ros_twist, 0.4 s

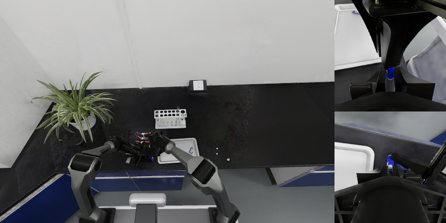R 297 53 88, 3 21 -98, -24 95 19, 7. L 294 71 46, -16 -74 -65, -98 17 6, 12. Camera -56 -58 921, 63 2 -77, 0 -100 -3

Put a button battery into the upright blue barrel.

right_twist: {linear: {x: 0.000, y: 0.000, z: 0.000}, angular: {x: 0.00, y: 0.00, z: 0.00}}
right_gripper: {position: 0.004}
left_twist: {linear: {x: -0.001, y: 0.000, z: -0.001}, angular: {x: 0.00, y: 0.00, z: 0.00}}
left_gripper: {position: 0.000}
